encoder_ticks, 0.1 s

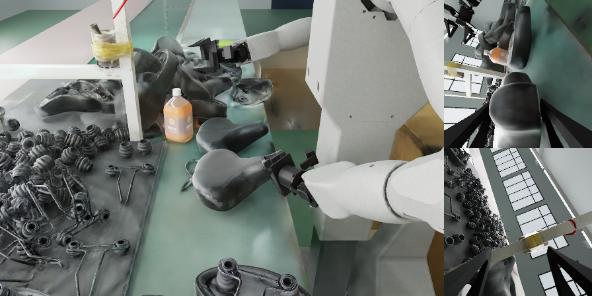R joints 32 -56 -7 111 22 31 -11, 482 -328 309, 75 66 12, 15 -34 93, 76. L joints 16 64 -87 -118 -41 2 -22, 246 51 102, 43 -87 -25, -42 5 -91, 63. Camera 376 971 682, 0 -87 -49, -100 0 0
2409,1407,1970,3315,2303,2405,1919,76,2235,2781,1060,709,1580,2072,1798,63

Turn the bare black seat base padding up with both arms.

2413,1403,1967,3317,2299,2403,1923,76,2232,2773,1059,720,1576,2069,1785,23
